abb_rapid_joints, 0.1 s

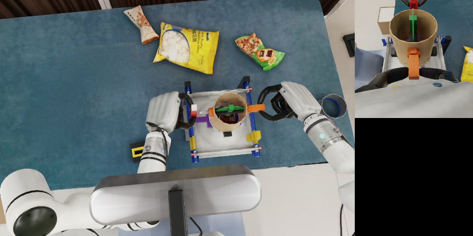R joints 36 -7 22 -127 -69 28 46, 380 -246 343, 2 76 -65, 100 -4 -1, 15, tips 2 103 114, -13 119 145, -18 69 92, -34 75 80, -50 77 69. L joints -117 -58 -21 -122 -42 73 18, 387 -70 343, 1 -77 -63, 100 0 2, 19, tips -2 99 115, 17 119 145, 21 69 88, 37 74 78, 53 78 69. Camera 199 -6 1119, 22 -3 -97, -11 -99 0
T_ROB_R: MoveAbsJ [35.8,-6.7,21.7,-126.7,-68.6,27.6,45.8], vmax, fine, tool0;
T_ROB_R: g_MoveTo 15.2;
T_ROB_R: Set_thumb [2.1,102.5,114.0];
T_ROB_R: Set_index [-12.6,118.5,145.2];
T_ROB_R: Set_middle [-17.9,69.4,92.4];
T_ROB_R: Set_ring [-34.4,74.8,80.5];
T_ROB_R: Set_little [-50.5,76.9,68.9];
T_ROB_L: MoveAbsJ [-117.1,-58.0,-21.4,-122.1,-42.1,72.8,17.6], vmax, fine, tool0;
T_ROB_L: g_MoveTo 18.6;
T_ROB_L: Set_thumb [-2.1,99.2,115.3];
T_ROB_L: Set_index [16.5,118.7,144.6];
T_ROB_L: Set_middle [20.5,68.8,87.7];
T_ROB_L: Set_ring [37.1,73.9,77.9];
T_ROB_L: Set_little [53.2,77.6,69.1];

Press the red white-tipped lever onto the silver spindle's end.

T_ROB_R: g_MoveTo 0.0;
T_ROB_R: Set_thumb [2.0,102.2,114.7];
T_ROB_R: Set_index [-12.6,118.1,145.0];
T_ROB_L: MoveAbsJ [-117.5,-58.3,-21.5,-121.7,-42.5,72.8,17.7], vmax, fine, tool0;
T_ROB_L: g_MoveTo 0.0;
T_ROB_L: Set_thumb [-2.1,99.1,115.5];
T_ROB_L: Set_middle [20.5,68.8,87.6];
